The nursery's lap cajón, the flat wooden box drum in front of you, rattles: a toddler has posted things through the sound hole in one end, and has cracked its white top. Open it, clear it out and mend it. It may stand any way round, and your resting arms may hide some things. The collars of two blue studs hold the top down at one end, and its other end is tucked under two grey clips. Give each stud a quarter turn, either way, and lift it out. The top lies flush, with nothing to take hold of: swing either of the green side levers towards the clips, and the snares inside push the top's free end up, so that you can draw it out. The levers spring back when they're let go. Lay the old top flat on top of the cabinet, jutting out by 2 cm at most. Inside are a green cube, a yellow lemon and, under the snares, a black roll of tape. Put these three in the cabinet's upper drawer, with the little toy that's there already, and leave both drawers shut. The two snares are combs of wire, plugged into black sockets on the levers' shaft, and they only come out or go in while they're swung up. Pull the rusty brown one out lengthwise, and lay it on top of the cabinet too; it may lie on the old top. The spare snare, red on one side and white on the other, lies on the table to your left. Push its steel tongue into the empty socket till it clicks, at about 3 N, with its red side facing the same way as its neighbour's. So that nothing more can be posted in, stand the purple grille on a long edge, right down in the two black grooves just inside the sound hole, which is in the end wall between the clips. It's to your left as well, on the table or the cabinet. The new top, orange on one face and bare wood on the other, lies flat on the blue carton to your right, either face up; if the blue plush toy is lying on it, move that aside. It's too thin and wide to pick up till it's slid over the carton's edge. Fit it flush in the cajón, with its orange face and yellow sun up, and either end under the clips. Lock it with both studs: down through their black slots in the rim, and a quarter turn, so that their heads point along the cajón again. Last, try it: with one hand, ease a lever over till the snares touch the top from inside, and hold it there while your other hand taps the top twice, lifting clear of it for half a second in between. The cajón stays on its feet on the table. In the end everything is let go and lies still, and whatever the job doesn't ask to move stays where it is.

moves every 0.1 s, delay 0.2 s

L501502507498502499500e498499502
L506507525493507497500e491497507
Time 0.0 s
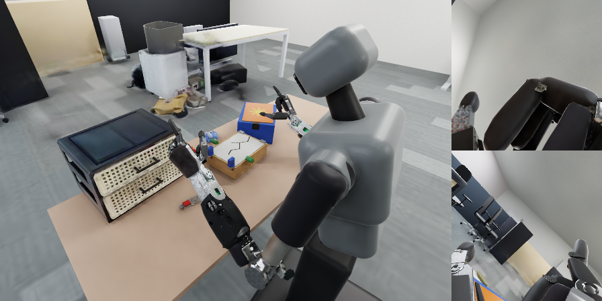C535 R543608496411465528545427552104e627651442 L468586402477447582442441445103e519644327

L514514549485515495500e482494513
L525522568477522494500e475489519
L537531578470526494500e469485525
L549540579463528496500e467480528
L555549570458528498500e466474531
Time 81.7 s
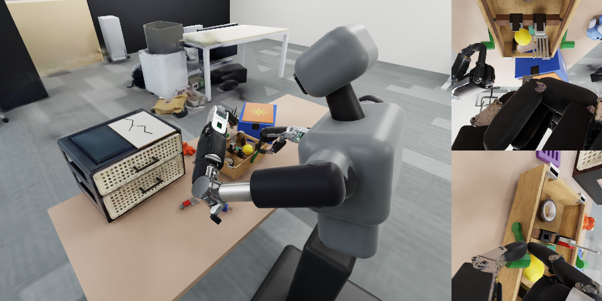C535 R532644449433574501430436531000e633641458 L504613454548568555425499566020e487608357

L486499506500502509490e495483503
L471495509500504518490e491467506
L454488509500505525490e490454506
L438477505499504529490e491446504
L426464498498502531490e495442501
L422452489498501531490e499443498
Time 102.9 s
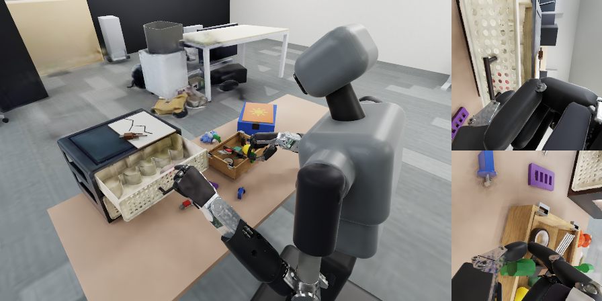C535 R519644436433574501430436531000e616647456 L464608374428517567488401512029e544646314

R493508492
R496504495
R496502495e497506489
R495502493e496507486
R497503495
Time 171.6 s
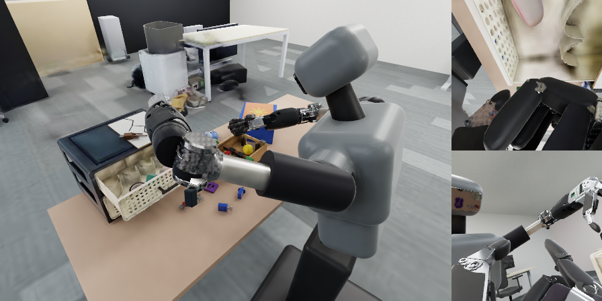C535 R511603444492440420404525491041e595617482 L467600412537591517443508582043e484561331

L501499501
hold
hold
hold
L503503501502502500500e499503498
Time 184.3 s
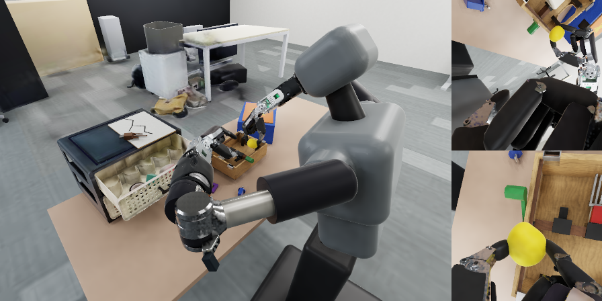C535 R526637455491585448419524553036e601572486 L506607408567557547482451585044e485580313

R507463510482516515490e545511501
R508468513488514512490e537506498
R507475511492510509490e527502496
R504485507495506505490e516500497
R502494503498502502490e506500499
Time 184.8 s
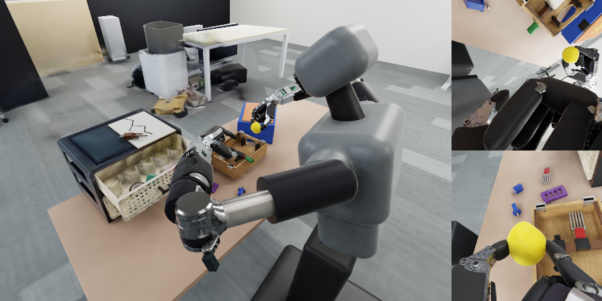C535 R529619459457560433428522566036e621578488 L506607408567557547482451585044e485580313

hold
hold
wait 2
R497502493499499502490e497504501
R487505476495498506490e487515504
R477507455489497512490e475532507
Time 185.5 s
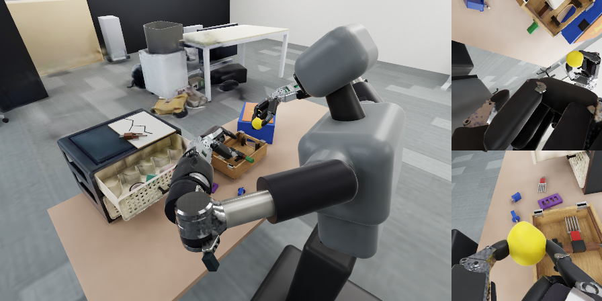C535 R529618459454558432429522567036e623580488 L506607408567557547482451585044e485580313

R472504440481499517490e470550504
R473496438473504519490e471564498
R477486448467511518490e478572488
R482480467464517515490e487574479
R487481487464520511490e495567473
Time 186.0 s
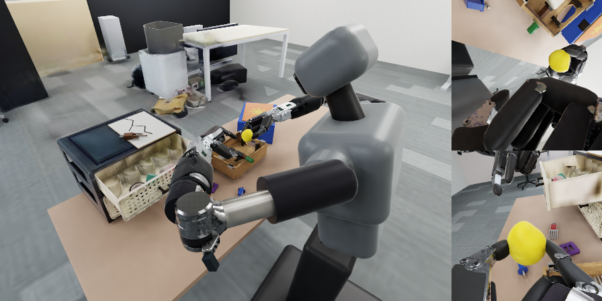C535 R516617435439519423426521563036e612601488 L506607408567557547482451585044e485580313

R492486501470519507490e500552473
R497492505482512503490e502531481
R499497502493504501490e501512492
hold
hold
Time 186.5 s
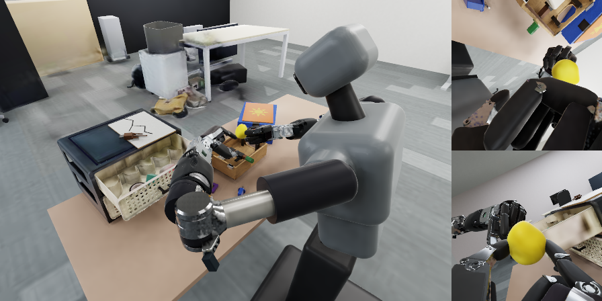C535 R511609431420475445440543568036e609627478 L506607408567557547482451585044e484580314

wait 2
L498498512501499501500e496504510
L496494538e488513533
L498489556e485517552
L502489548e490512546
L502494522e496504522
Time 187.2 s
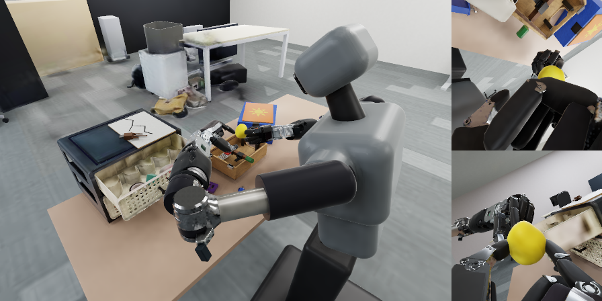C535 R511609430420474445440543567036e609628477 L505606418566557548481451585044e482582320

L500498505
hold
hold
hold
L502503502499500500526
L505505504499500500526
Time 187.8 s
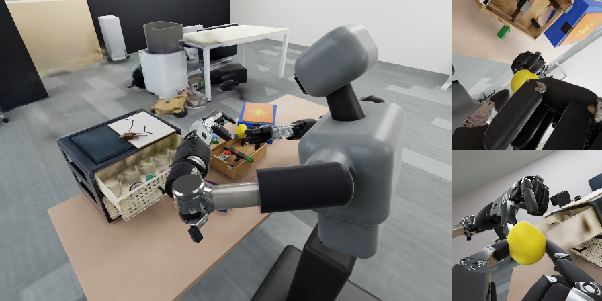C535 R511609430420474445440543567036e609628477 L506604427567557548482450585044e480585330

L506505504500500500514
L505504503500500500505
L506504503
L506505503
L505504503
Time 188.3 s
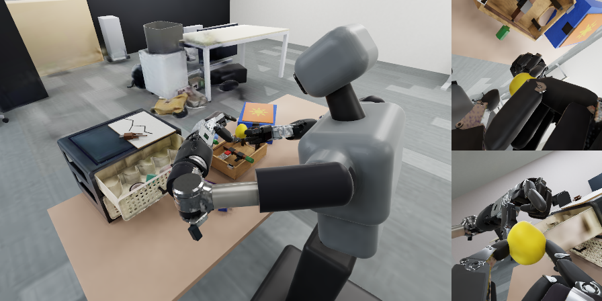C535 R511609430420474445440543567036e609628477 L508606428567557548481451585068e480586332

L504504502
L504503502
L504503502
L503503502
L503503502
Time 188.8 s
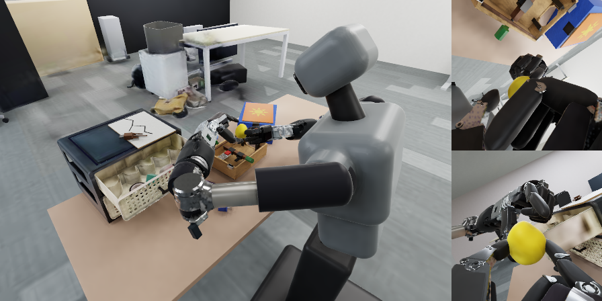C535 R511609430420474445440543567036e609628477 L510607430567557548481451585068e480587333

L503503502
L503503501
L503502501
L503503502
L504503502
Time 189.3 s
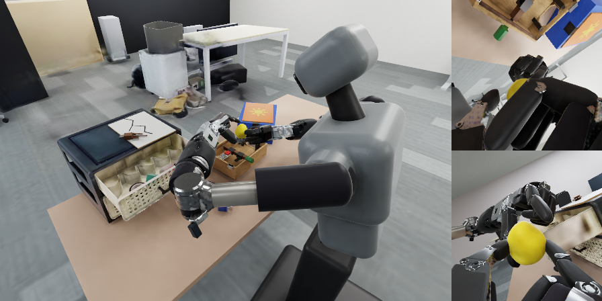C535 R511609430420474445440543567036e609628477 L511609431567557548481451585068e480588335

L503503502
L503502502
L502502501
hold
hold
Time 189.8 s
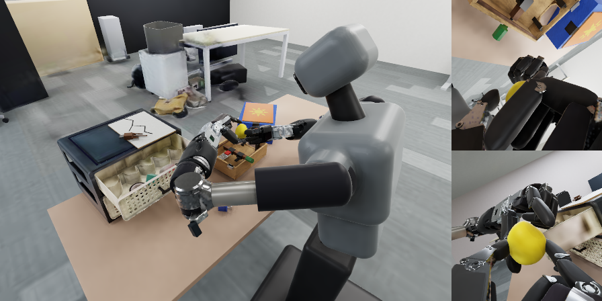C535 R511609430420474445440543567036e609628477 L512610431567557548481451585068e480589335

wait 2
L501500500500500500460
L501500500500500500460
L501500500500500500460
L500499500501500500473
L500499500501500500474
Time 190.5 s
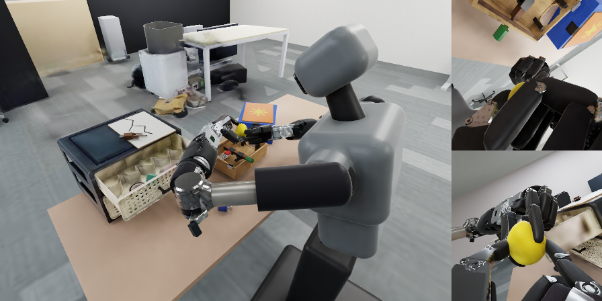C535 R511609431420474446440543568036e609628477 L512610431567557547481451585034e480589336

L500499500500500500474
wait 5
R501500500500500500535
R500500500500500500535
R500500500500500500522
R500499501500501500506
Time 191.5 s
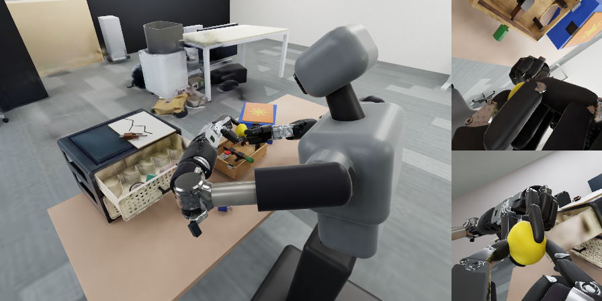C535 R511609430420474445440543567046e609628477 L513610431567557548481451585034e480589336

hold
hold
hold
R505501504
R509502508
R511503510
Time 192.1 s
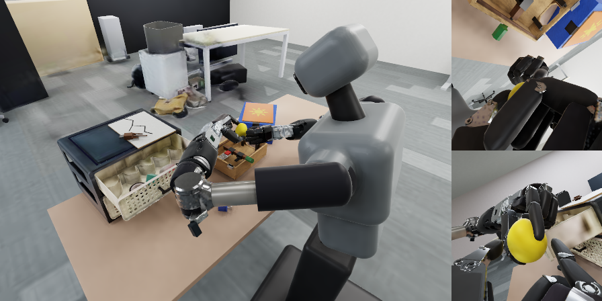C535 R512609430420474446440543568057e610628477 L513610431567557548481451585034e480589336

R511503509
R511503508
R510502507
R508502507
R511491518
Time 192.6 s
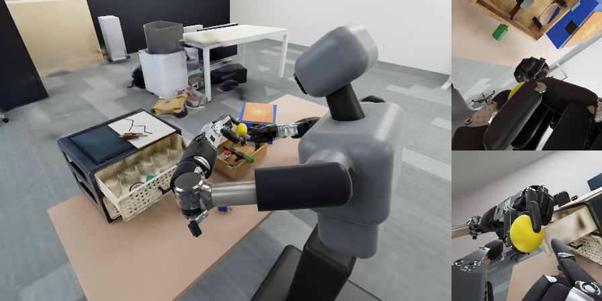C535 R517611435420474446440543568057e618624479 L513610431567557548481451585034e480589336

R515479529
R510485520
R503497505
hold
hold
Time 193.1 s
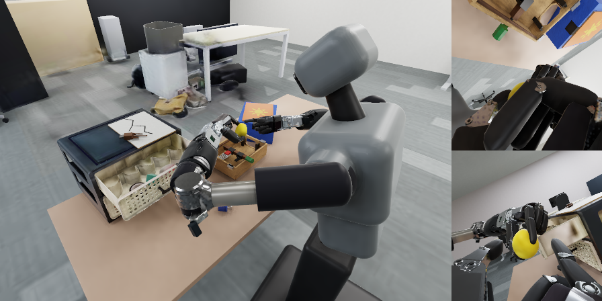C535 R522606443420474446440543568057e624618481 L513610431567557548481451585034e480588335

hold
L491480495
L483460490
L479449488
L480451488
L479451488
L479450488
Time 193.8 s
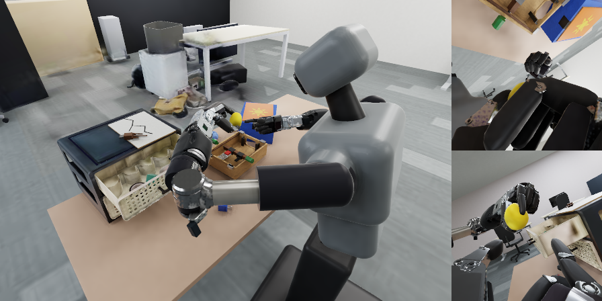C535 R522606443420474446440543568057e625618481 L506595427567557547482452586034e480582331

L479450488
L479450488
L488470493
L497490499
hold
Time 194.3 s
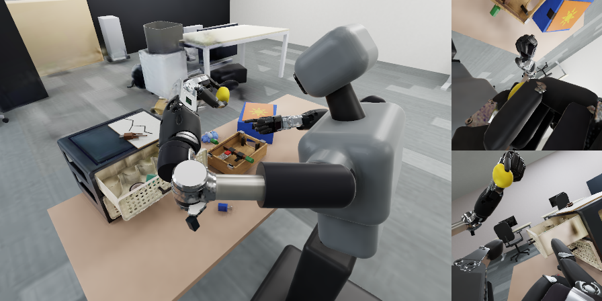C535 R522606443420474446440543568057e625618481 L496570421567557548481451585034e481574328

hold
L498502501e500500501
L493510502498499503490e500498501
L485522503495498508490e500496502
L477532502492497512490e500494504
L469540500489496515490e501492504
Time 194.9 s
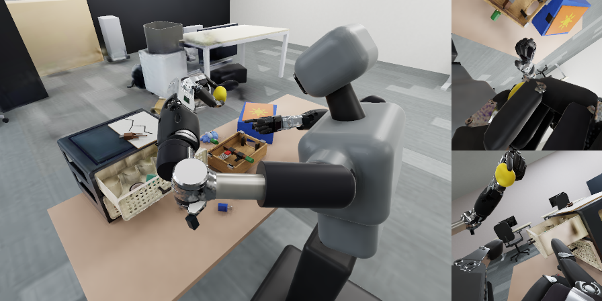C535 R522606443420474446440543568057e625618481 L492575421563563546483453587034e481572328

L462544496487496517490e501490505
L456547489485497520490e502489506
L449547480482497522490e502488505
L444543471480497523490e502487505
L440536463478497524490e503487505
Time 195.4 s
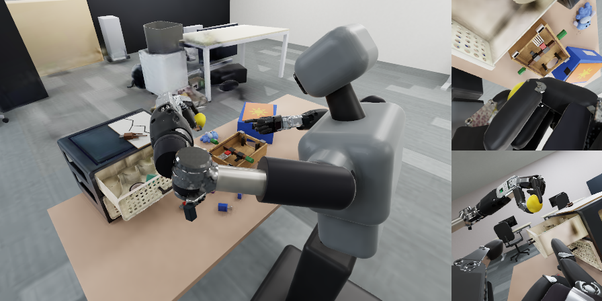C535 R522606443420474446440543568057e625618481 L474596418537587532489470595034e482568330

L439527456477498524490e503487505
L441518451477498522490e503488504
L444508449477498521490e504488504
L450499450478498519490e504489504
L457492453480498516490e503491503
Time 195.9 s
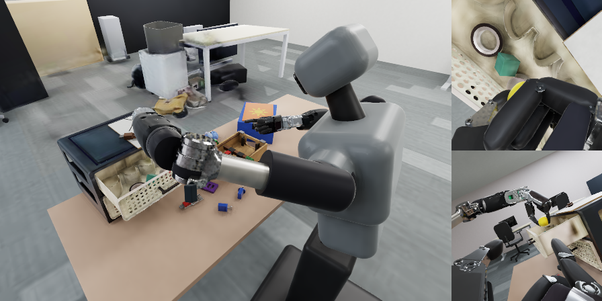C535 R522606443420474446440543568057e625618481 L443612396495600493491507599034e483562332

L466490460484498513490e503493502
L476490471488499509490e502494502
L486492483493499505490e501497502
L495496494497500502490e500499501
hold
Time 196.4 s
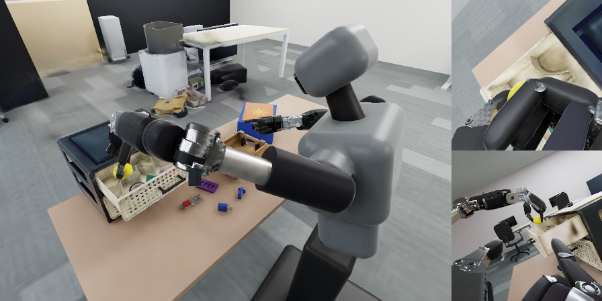C535 R522606443420474446440543568057e625618481 L424609375473589463482533593034e485558333

hold
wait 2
L500506500
L500512500
L500515500
L500514500
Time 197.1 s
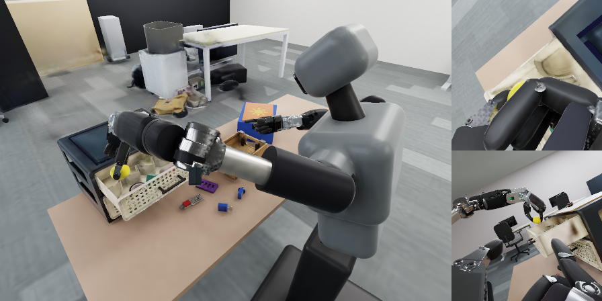C535 R522606443420474446440543568057e625618481 L424611374472588462483534593034e485558334

L500513500
L500511499e500498505
L501509499e501497505
L500507500
L500508500
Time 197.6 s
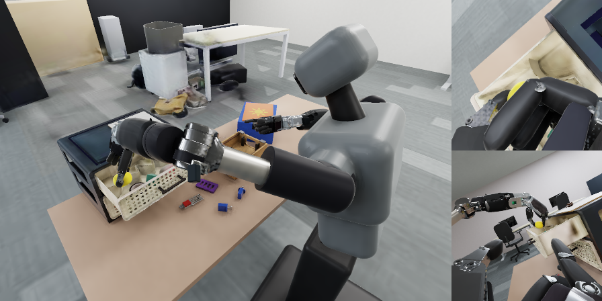C535 R522606443420474446440543568057e625618481 L424616374472588462483534592034e484559335

L500508500
L500507499
L500507499
L500506499
L500506500
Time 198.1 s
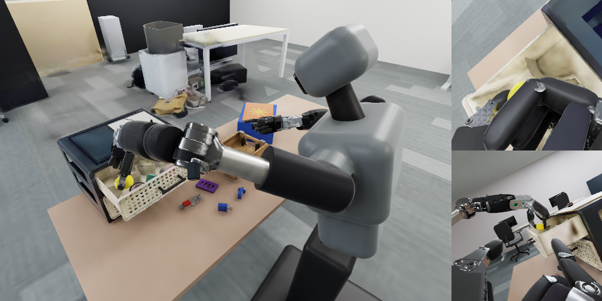C535 R522606443420474446440543568057e625618481 L424620374472588462483534592034e484560336

L500505500
L500505499
L500505499
L500505500
L500505500
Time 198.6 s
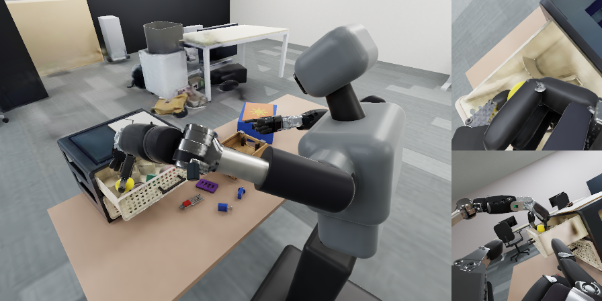C535 R522606443420474446440543568058e625618481 L424622374472588462483534592034e484560336

L500504499
L500504499
L500505500
L500505500
L500505499
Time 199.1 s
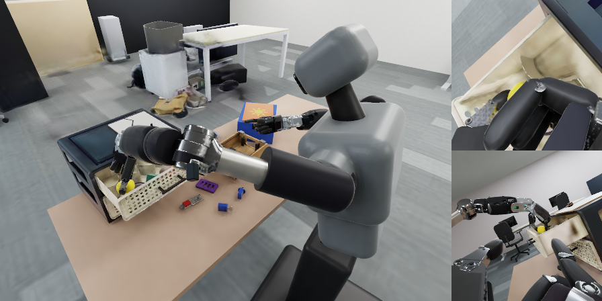C535 R522606443420474446440543568058e625618481 L424624375472588462483534592034e483561337

L499503499
L499502499
hold
hold
hold
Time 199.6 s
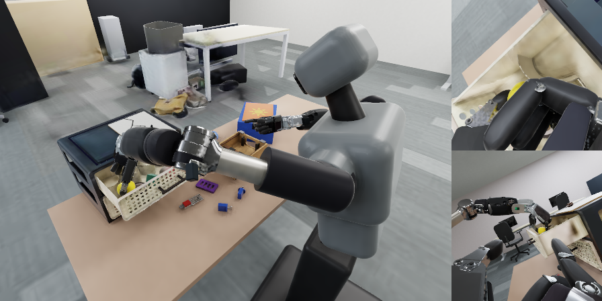C535 R522606443420474446440543568058e625618481 L424625374472588462483534592034e483562337

L500500500500499500540
L500500500500499500540
L500500500500500500528
L500500500500500500510
L500500500500500500505
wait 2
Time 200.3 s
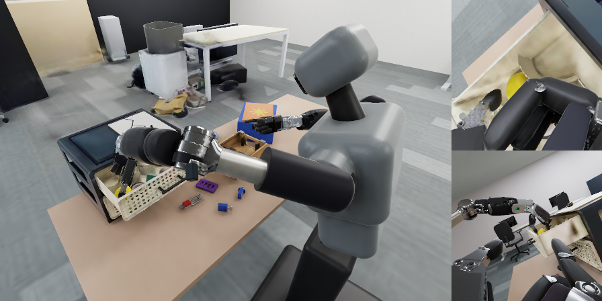C535 R522606443420474446440543568058e625618481 L424625374472588462483534592063e483561337

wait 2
L500484500
L500468500
L500459501
L500460501
L499476501
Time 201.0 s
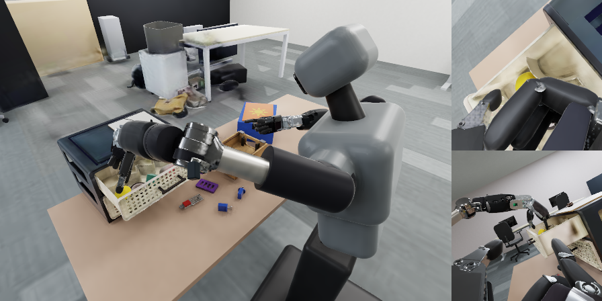C535 R522606443420474446440543568058e625618481 L424615374473588461483535592063e484559336

L500492501
hold
hold
L501500502e500500499
L502500504502501500500e500501498
L503501507504503500500e500501497
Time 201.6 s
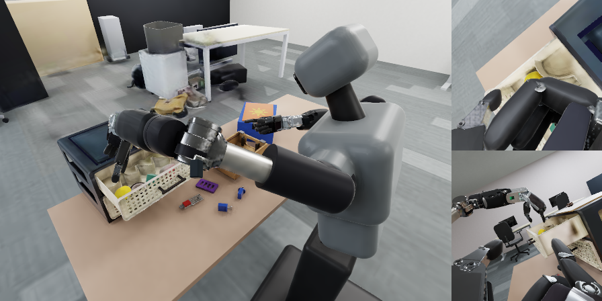C535 R522606443420474446440543568058e625618481 L424609374472588462483534592063e485556335

L505500511505504499500e499502496
L508499515506505499500e499504495
L509498518507507500500e499504494
L510496522509508501500e499504493
L512493524511508501500e499505492
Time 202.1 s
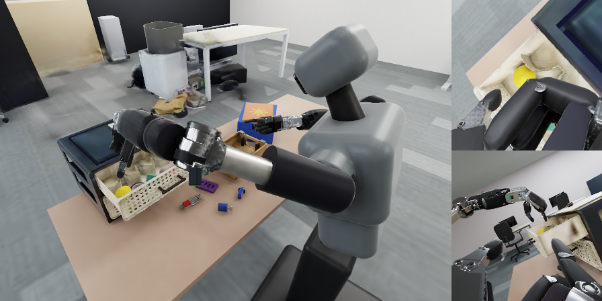C535 R522606443420474446440543568058e625618481 L427608381470591473491525596063e485558332

L513488525512509501500e499506490
L514483526513510502500e499506490
L515478527515510504500e500506489
L515472527516510505500e500506488
L515465525517511506500e500506489
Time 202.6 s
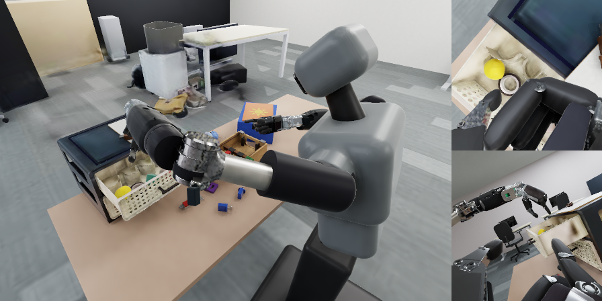C535 R522606443420474446440543568058e625618481 L433602393464593497505506600063e485560328

L515459522518511508500e501505488
L515452519519510510500e501505487
L516446515519509511500e502505487
L517441510520508512500e502505487
L517436504521508514500e503505487
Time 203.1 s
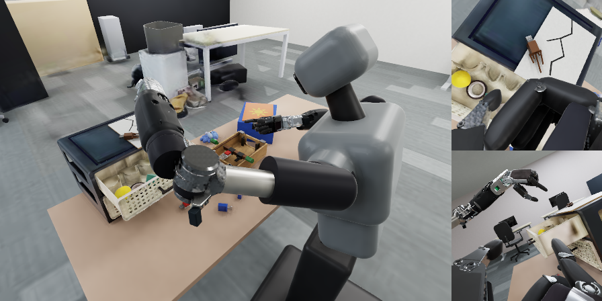C535 R522606443420474446440543568058e625618481 L441578406453580537528474592063e485563321

L518433498520507515500e503504487
L520430492520506516500e504503487
L522429486520505518500e504503487
L523430480520503519500e504503487
L525431475519503519500e505502488
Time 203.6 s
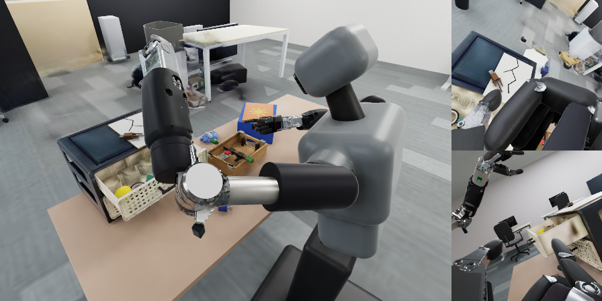C535 R522606443420474446440543568058e625618481 L450546405442548565547455576063e486565315

L528434471518502520500e505501489
L531437467518501520500e505501489
L532442465517500519500e505501490
L533447464515499519500e505500491
L534453464514499519500e505500491
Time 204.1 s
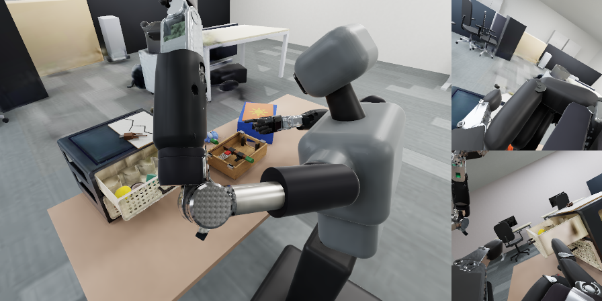C535 R522606443420474446440543568058e625618481 L466508389435496576568454556063e489566309

L534459464513499518500e505500492
L532465466512498516500e504500493
L530471469511498514500e504499494
L528476473509498513500e504499494
L524481477507498511500e503499495
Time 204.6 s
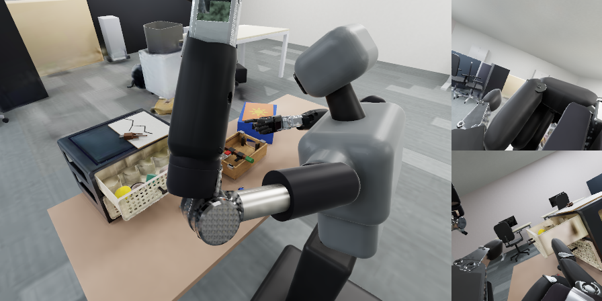C535 R522606443420474446440543568058e625618481 L483487371440460569580464549063e491566305

L520486481506499509500e502499496
L515490487504499506500e502500497
L509494493502499504500e501499499
L504498497e500500499
L502500499
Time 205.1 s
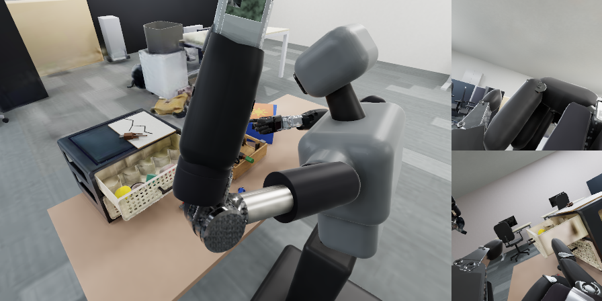C535 R522606443420474446440543568058e625618481 L491481362445446563583471548064e492565304

hold
hold
hold
L499501501e500500500
L492506507499500498500e499502500
L484514514497499496500e498505500
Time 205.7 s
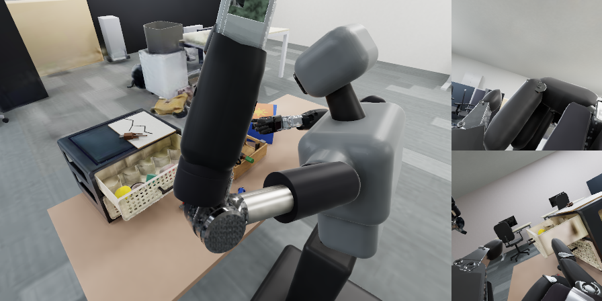C535 R522606443420474446440543568058e625618481 L492481362445445563583472548064e492566303

L475523521495499494500e497508501
L468531525494498492500e497511500
L463539528493498491500e497514499
L459548529492498489500e498516498
L456558529492497488500e499519496
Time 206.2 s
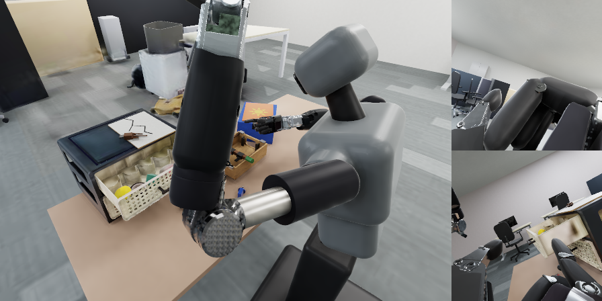C535 R522606443420474446440543568058e625618481 L478493373438457566579467552064e492571303

L456566526491497487500e500521494
L456575522490496486500e503522492
L459580516491496485500e505523490
L463586510491496485500e508523488
L468589503491495485500e511523486
